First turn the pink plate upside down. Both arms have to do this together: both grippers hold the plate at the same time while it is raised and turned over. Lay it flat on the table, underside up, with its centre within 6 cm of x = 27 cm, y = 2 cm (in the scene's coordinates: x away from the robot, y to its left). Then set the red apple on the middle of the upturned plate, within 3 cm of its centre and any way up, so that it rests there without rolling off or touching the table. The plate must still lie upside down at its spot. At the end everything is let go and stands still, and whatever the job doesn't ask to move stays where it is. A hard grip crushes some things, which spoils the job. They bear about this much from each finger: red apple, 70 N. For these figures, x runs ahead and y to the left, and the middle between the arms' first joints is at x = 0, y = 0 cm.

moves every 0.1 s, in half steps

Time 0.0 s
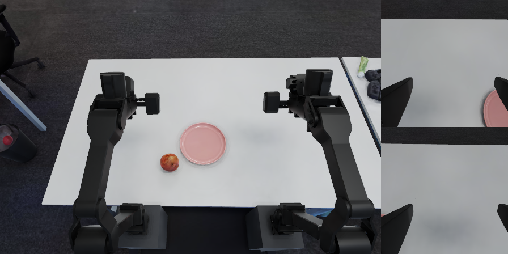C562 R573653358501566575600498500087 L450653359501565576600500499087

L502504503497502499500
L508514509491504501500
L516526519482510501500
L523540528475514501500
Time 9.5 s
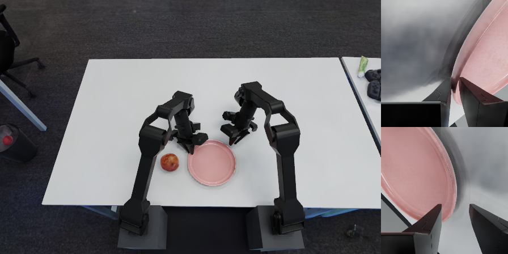C562 R538722347470581450570554546027 L494730341522578441577449461007

hold
hold
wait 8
R500506493495500499500
R499510487490500494500
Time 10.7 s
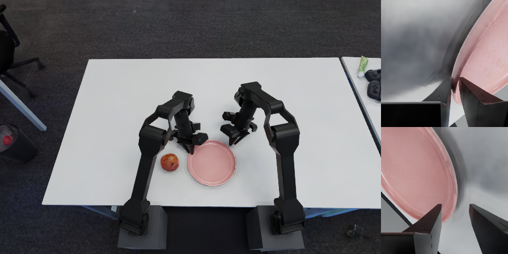C562 R538723347471580448570555545027 L494730341522578441577449461007

R499516482487500494500
R499516482487500494500
R497518483488500495494
R495518484490500494494
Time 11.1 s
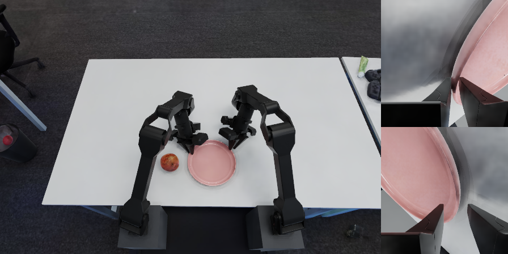C562 R537726343474576441572556540021 L494730341522578441577449461007

R495520484494500497493
R494522485
R495518487500500500493
R497514490
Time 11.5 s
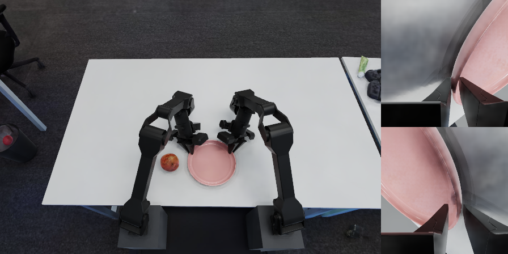C562 R536730340474576440573556540014 L494730341522578441577450461007

R499510494500500500485
R501506497500500500486
R501504497499500498493
R501502497499500498493
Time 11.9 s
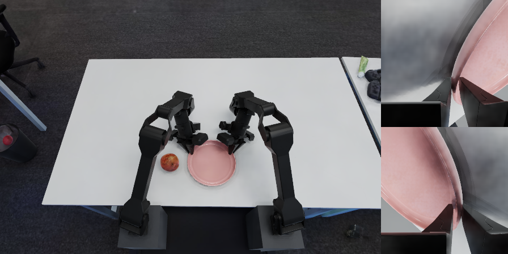C562 R536730340474576440573556539006 L494730341521578441577450461007

R502492499507500500493 L500490500508500498494
R501484497515500503493 L499482498516500495494
R499472498524500505493 L499470498524502493494
R500462500529498506493 L501462497530502492494
